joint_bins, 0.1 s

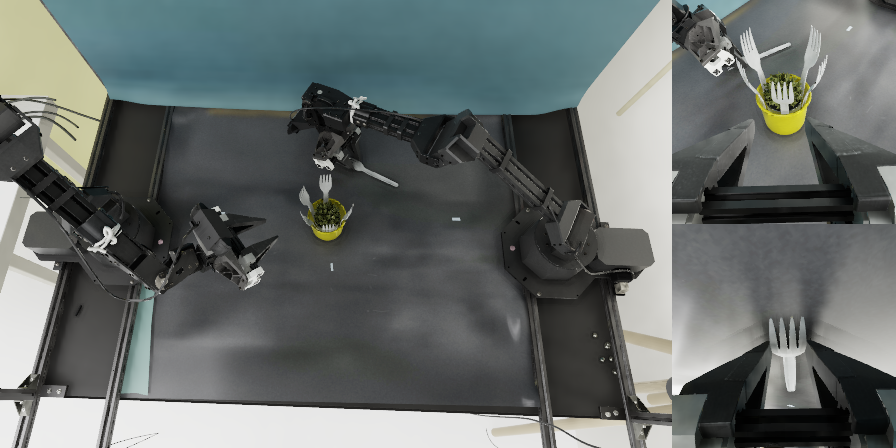R joints -28 62 -53 1 110 3, 223 -35 12, -25 -43 -87, 86 -51 0, 24. L joints -38 -9 49 -101 -65 56, -27 128 188, 58 -71 -40, -78 -62 -3, 37. Camera -307 -13 951, 36 1 -93, 3 -100 0

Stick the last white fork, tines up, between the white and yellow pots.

127 125 128 130 130 126 0 128 128 128 128 128 128 148
